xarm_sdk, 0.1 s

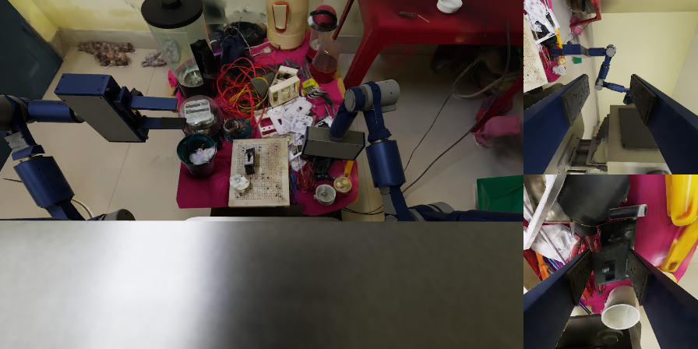R 459 -194 47, 0 -1 -100, -14 -99 1, 40. L 416 177 358, -1 -100 -3, -1 -3 100, 50. Base. Head 0 66. Camera 120 0 723, 41 1 -91, 0 -100 0
right.set_servo_cartesian([458.8, -193.5, 47.0, 179.5, 0.2, -7.9])
right.set_gripper_position(392)
left.set_servo_cartesian([416.1, 176.7, 358.0, 91.5, -0.6, -0.6])
left.set_gripper_position(495)
base.move(0.0, 0.0, 0.0)
head.move(0.0, 65.8)

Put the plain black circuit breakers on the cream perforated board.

right.set_servo_cartesian([458.8, -193.5, 47.0, 179.5, 0.0, -7.9])
right.set_gripper_position(261)
